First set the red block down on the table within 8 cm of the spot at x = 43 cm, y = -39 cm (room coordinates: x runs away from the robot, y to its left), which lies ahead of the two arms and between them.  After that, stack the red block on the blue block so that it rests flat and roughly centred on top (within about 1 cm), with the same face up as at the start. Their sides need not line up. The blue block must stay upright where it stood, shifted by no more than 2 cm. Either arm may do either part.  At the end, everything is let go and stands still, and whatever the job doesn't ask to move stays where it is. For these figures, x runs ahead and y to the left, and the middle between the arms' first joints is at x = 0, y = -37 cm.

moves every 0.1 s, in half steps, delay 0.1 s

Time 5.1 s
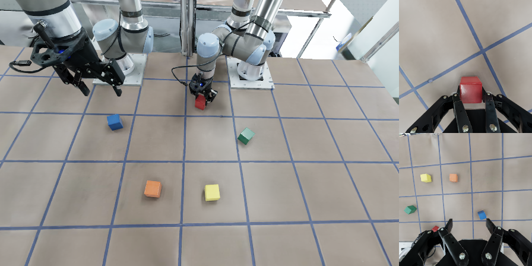C560 R442600338506600495400507502088 L516673398500600500410500544050

L500502500500500500489
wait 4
L500482500
L500464500
L496426487
L489394472
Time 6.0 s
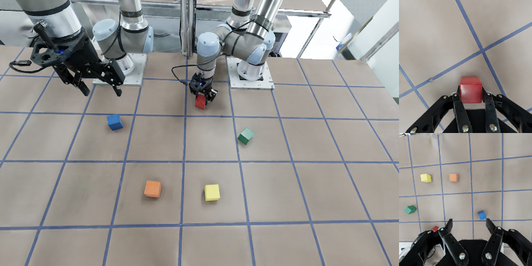C560 R442600338506600495400507502088 L516672398500600500410500544050

L478378448
L469370428
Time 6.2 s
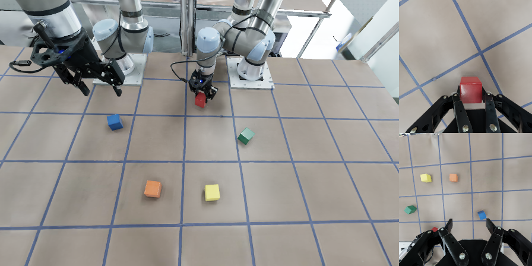C560 R442600338506600495400507502088 L516666397500600500410500544050

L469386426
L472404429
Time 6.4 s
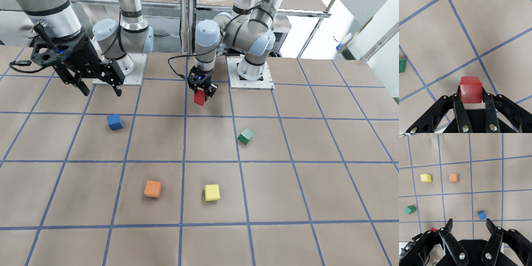C560 R442600338506600495400507502088 L514659393500600500410500544050

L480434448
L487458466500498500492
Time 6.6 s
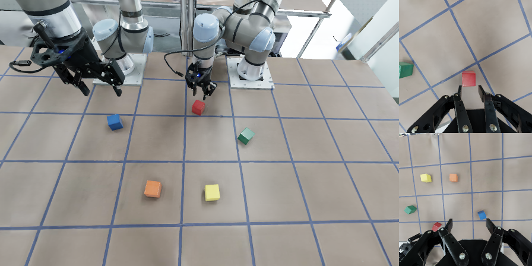C560 R442600338506600495400507502088 L512652389500600500410500544044

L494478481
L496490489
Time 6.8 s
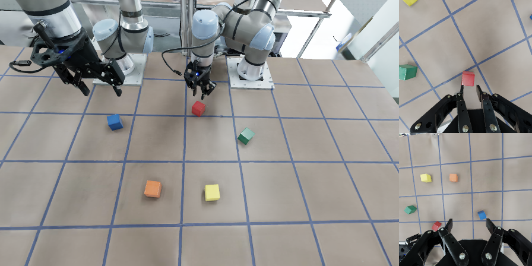C560 R442600338506600495400507502088 L511649386500600500410500544039

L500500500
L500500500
